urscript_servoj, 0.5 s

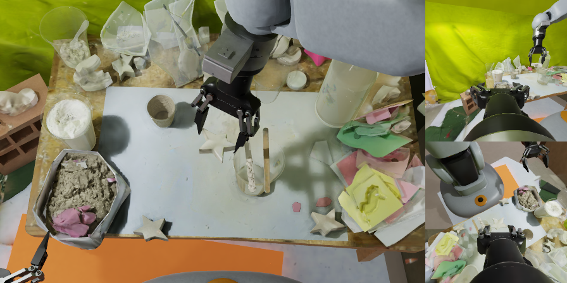R joints 41 74 -95 79 39 15 -67, 436 0 147, -30 17 -94, 51 86 -1, 66. L joints 122 -81 -65 -124 -26 -2 37, 304 320 135, 93 -26 -25, -27 -96 0, 102. Camera 101 16 961, 38 -1 -93, -2 -100 0
servoj([0.7156, 1.2869, -1.6658, 1.3770, 0.6745, 0.2638, -1.1762]) # right
rq_move(91) # right
servoj([2.1320, -1.4142, -1.1340, -2.1712, -0.4517, -0.0415, 0.6518]) # left
rq_move(0) # left

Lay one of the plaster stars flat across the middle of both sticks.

servoj([0.7134, 1.2476, -1.6437, 1.3851, 0.5382, 0.5892, -1.2729]) # right
rq_move(191) # right
